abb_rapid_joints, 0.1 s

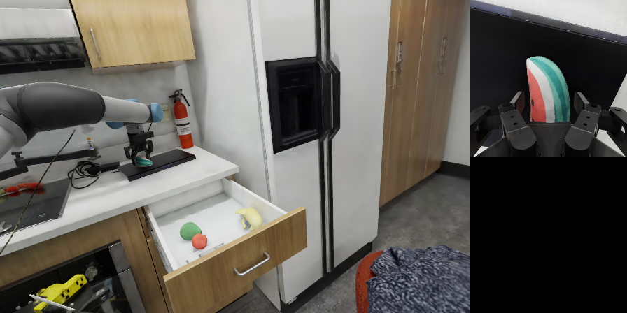R joints -140 -27 39 -107 -83 124, 574 686 53, -1 13 -99, -99 -11 0, 64. Camera 190 -455 378, 63 71 -32, 71 -69 -13
MoveAbsJ [-140.4,-27.0,39.5,-106.7,-83.4,123.7], vmax, fine, tool0;
g_MoveTo 63.8;

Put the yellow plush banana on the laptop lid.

MoveAbsJ [-140.6,-28.8,38.5,-103.8,-83.4,123.4], vmax, fine, tool0;
g_MoveTo 63.9;
